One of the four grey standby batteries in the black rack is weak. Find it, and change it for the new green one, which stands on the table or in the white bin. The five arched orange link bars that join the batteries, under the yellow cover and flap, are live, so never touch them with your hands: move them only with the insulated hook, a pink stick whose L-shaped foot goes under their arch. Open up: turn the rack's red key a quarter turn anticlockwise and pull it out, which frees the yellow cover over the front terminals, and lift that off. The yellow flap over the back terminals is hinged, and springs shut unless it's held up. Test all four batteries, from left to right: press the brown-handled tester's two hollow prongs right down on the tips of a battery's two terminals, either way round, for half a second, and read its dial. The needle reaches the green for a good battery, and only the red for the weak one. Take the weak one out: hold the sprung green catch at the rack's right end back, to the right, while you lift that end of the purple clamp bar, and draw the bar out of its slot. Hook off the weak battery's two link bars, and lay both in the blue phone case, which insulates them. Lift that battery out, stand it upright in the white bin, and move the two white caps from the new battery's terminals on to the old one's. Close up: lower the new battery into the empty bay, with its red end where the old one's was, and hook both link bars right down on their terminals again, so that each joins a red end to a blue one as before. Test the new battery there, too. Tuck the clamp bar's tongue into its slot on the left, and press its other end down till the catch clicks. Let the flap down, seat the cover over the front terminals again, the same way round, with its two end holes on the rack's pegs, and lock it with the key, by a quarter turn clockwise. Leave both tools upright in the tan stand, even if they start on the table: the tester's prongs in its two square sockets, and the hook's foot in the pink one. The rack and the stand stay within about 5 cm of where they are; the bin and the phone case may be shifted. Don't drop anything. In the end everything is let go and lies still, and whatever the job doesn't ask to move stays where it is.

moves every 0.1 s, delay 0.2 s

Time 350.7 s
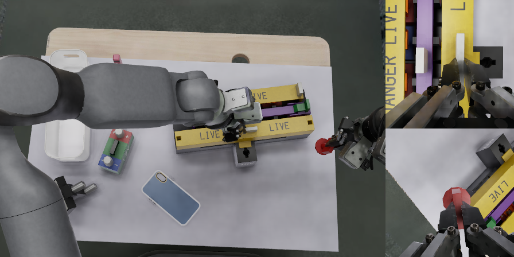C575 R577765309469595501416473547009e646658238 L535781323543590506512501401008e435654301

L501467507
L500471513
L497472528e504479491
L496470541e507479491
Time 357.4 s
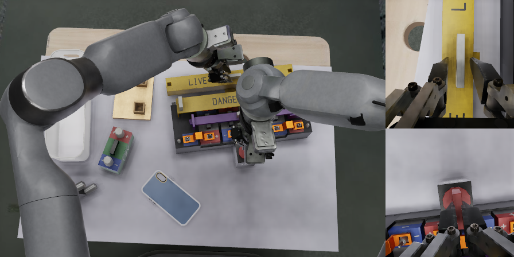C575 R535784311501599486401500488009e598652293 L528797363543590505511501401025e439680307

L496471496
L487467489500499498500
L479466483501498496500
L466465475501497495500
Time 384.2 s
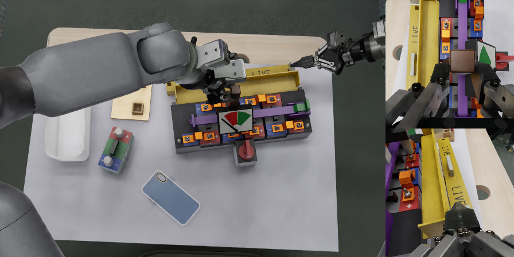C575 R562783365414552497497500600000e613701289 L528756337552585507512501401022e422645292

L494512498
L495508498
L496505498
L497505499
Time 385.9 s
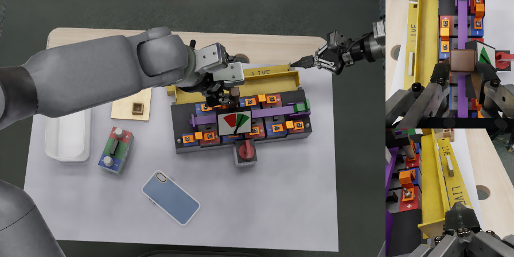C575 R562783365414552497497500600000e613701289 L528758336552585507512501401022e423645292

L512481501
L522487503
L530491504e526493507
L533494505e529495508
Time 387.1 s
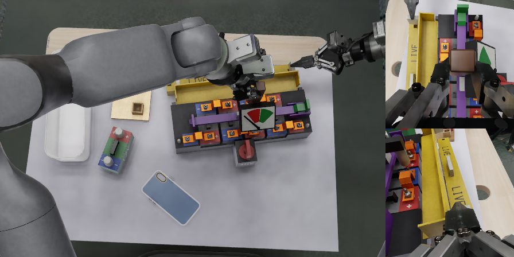C575 R562783365414552497497500600000e613701289 L541754338551586507512501401022e435642296

L502498501
L502497501
L502497501
L501498500
L501498500
L502498500
L502498500
L501498500
L501498500
L502498500
L502498500
L501498500
L501498500
L501498500
L502498500
L502498500
L501498500
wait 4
L501501500500500498490
L501504501
L499509500
L499512500
L499512500
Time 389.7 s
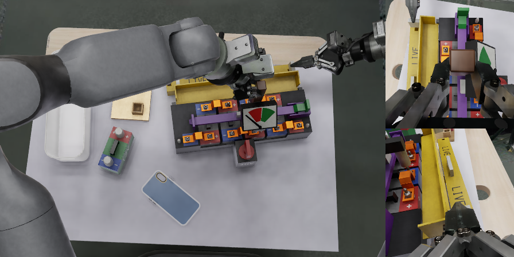C575 R562783365414552497497500600000e613701289 L542754338553585507512501401022e434643296

L498511499
L497510499
L496510498
L496507498e495507502
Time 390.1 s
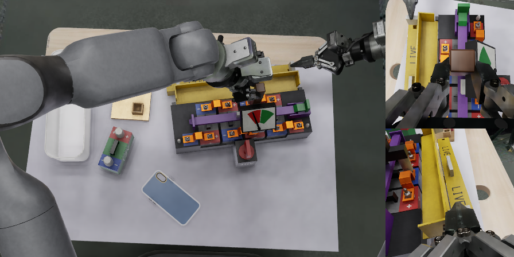C575 R562783365414552497497500600000e613701289 L542758338553584507512501401022e434645297

L497505498e495506502
L498504499
L498504499
L498504499
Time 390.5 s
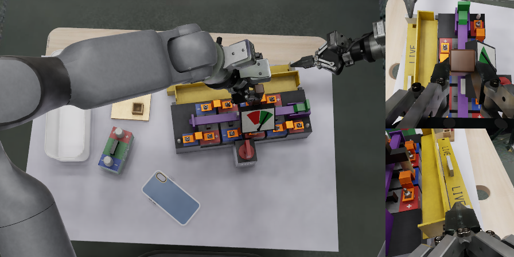C575 R562783365414552497497500600000e613701289 L542759338553584507512501401022e433646297

L498505499
L498505499
L498504499
L498504499
L498504499
L498504499
L498504499
L498499499
L498493499
L499485499
L501478499
L511482501
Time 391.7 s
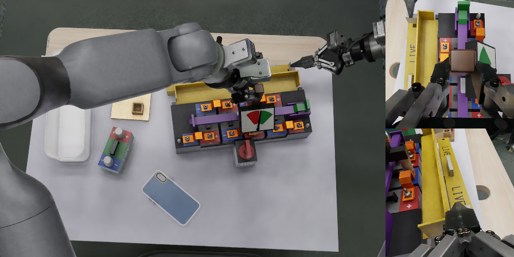C575 R562783365414552497497500600000e613701289 L541757338553585507512501401022e434645297

L522487503
L530493503
L533495504
L526499504
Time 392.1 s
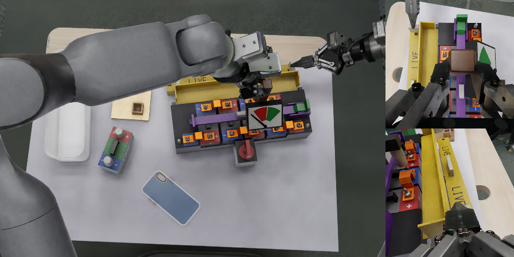C575 R562783365414552497497500600000e613701289 L546752338552585507512501401022e437643297

L518501505
L508505504
L504508501
L501505500
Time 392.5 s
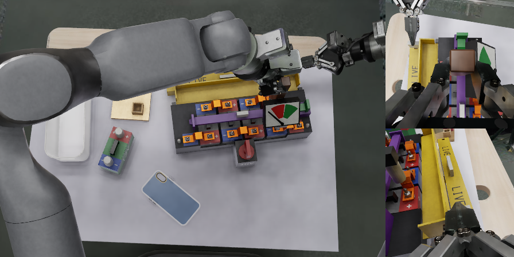C575 R562783365414552497497500600000e613701289 L555752340552585507511501401022e444645299

L500502500
hold
hold
L501503500
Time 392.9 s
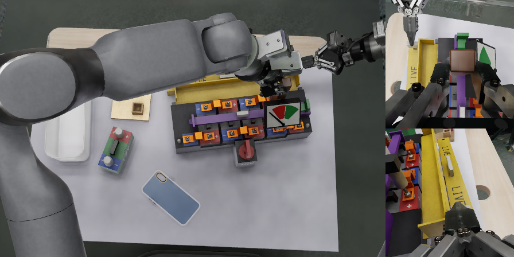C575 R562783365414552497497500600000e613701289 L556753340553585507512501401022e445646300

L501507501
L500510501
L499510501
L499510500
L499510500e495511504
L497510499e494511504
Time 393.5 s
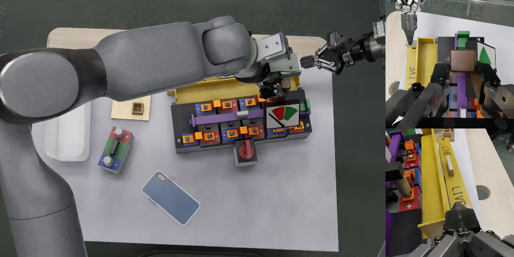C575 R562783365414552497497500600000e613701289 L556757340553585507512501401022e445647301

L496508498
L497506498
L497505498
L498505499
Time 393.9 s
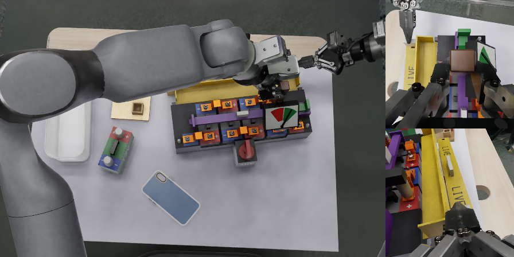C575 R562783365414552497497500600000e613701289 L555759340553584507512501401022e443650302

L498505499
L498505499
L498505499
L498505499
L498505499
L498505499
L498505499
L498505499
L498505499
L498498499
L498491499
L494482500500501500490
L492475501
L479472505
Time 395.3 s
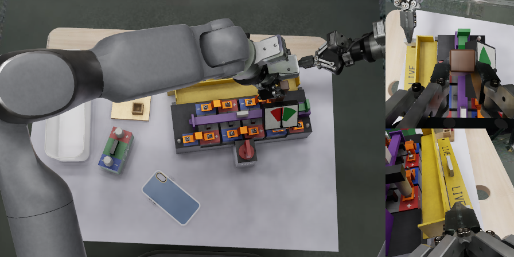C575 R562783365414552497497500600000e613701289 L555757340553584507511501401022e442649301

L470470507500502500490
L453475512500503500490
L443479515500503500490
L435490517500503500490
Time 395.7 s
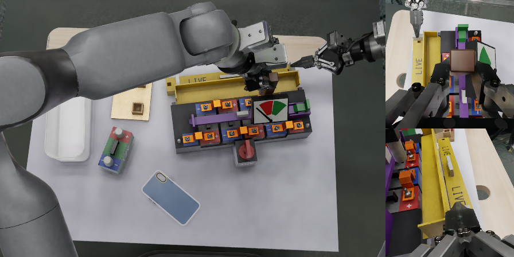C575 R562783365414552497497500600000e613701289 L545746341554584505508500400022e434643296

L434498517501504500490
L432504518500504500490
L432503518500503500490
L432505519500503500490
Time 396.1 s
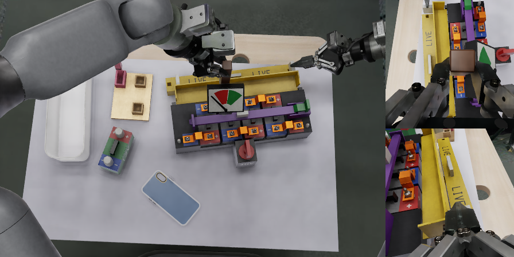C575 R562783365414552497497500600000e613701289 L516743346554584501500501400022e418642288

L432506519500503500490
L434517519500502500490
L437527518500502500490e478526497
L446535513499502500490e483528502
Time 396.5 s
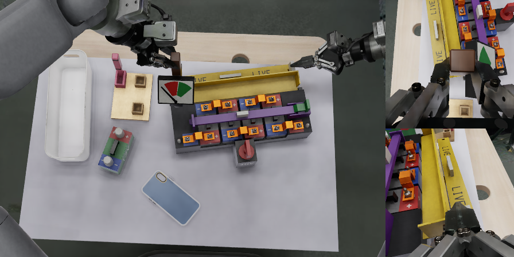C575 R562783365414552497497500600000e613701289 L489746353554584499495502400022e408647283

L457535512499501500490
L473533507
L484533504
L494525501
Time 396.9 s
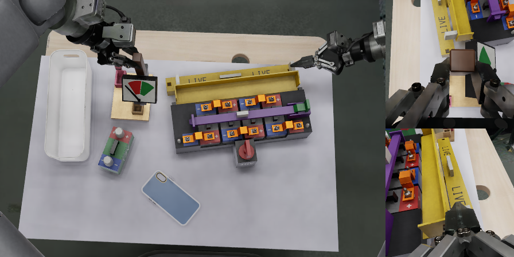C575 R562783365414552497497500600000e613701289 L473758356554584496492501400022e403654284

L497518500
L500508501
L500503501
hold
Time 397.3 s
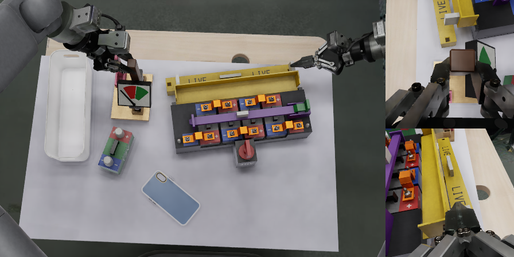C575 R562783365414552497497500600000e613701289 L470767356554584496492500400022e403659285

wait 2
L500501500500501500490
L499501499
L499503499
L499505499
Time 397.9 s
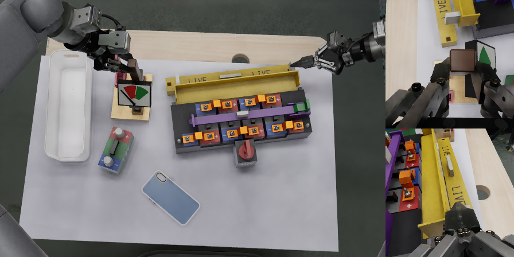C575 R562783365414552497497500600000e613701289 L470768357554584496492501400022e404659286

L499504499
L499504500
L500504500
L500504500
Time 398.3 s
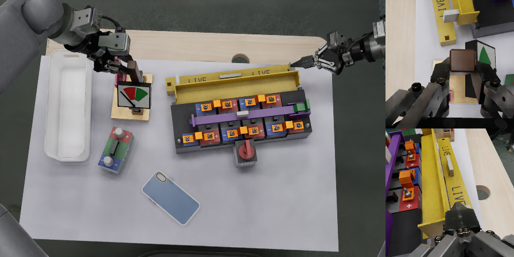C575 R562783365414552497497500600000e613701289 L470769356554584496491500400022e404660286

L500504500
L500505500
L500506500
L500505499
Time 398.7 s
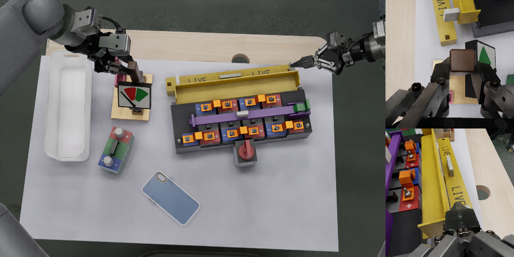C575 R562783365414552497497500600000e613701289 L470770356554584496491501400022e404660287

L500504500
L500505500
L500506500
L500504500
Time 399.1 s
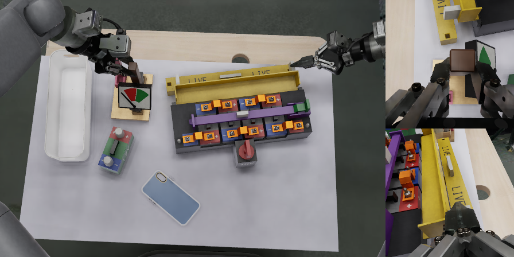C575 R562783365414552497497500600000e613701289 L470772356554584496491501400022e404661287

L500504500
L500505500
L500505500
L500503500
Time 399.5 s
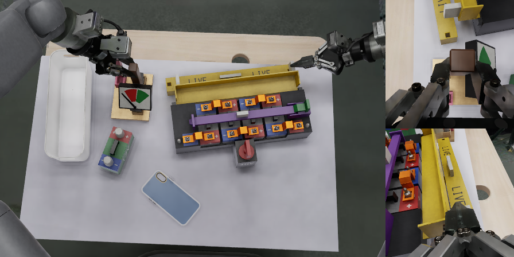C575 R562783365414552497497500600000e613701289 L470774356554584496491501400022e405662288

hold
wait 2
L500500499501500500523
L500500499501500500523
L500500499500500500521
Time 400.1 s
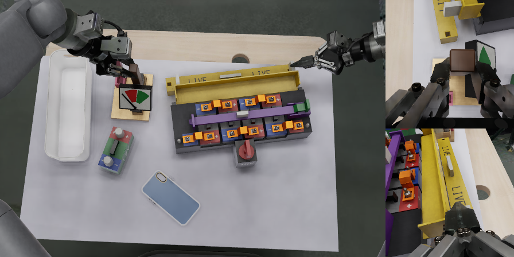C575 R562783365414552497497500600000e613701289 L470775357554584496491501400022e405663288

L499500500499500500508
hold
hold
L500501498
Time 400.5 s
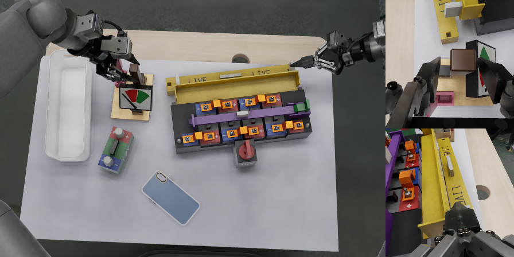C575 R562783365414552497497500600000e613701289 L470774357554584496491501400043e405662288

L500501498
R501497497500500497500 L500495498
R502495494500499495500 L500489499
R503488484500498490500 L500477500
R505485479500498485500 L500468501
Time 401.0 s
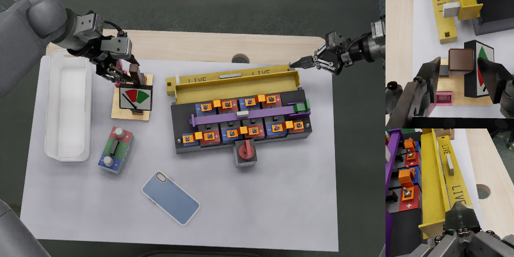C575 R562783364416555497496500600000e616695287 L470773356554584495491500400043e404661287

R503484471500496483500 L505472500
R502487469501496482500 L509481498
R501494466501496481500 L520494491501498500500
R501500464500495482500 L529501488501497500500
